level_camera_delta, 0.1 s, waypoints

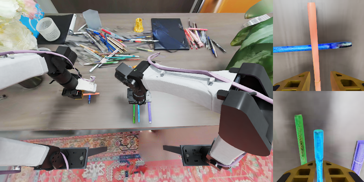R 15 523 184, -1 100 1, 100 1 3, 5. L -270 512 224, 5 100 -2, 3 -3 -100, 25. Camera 553, 1 91 42, 100 -1 0

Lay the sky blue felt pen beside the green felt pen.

R502514498499499500495 L502510505502501501501
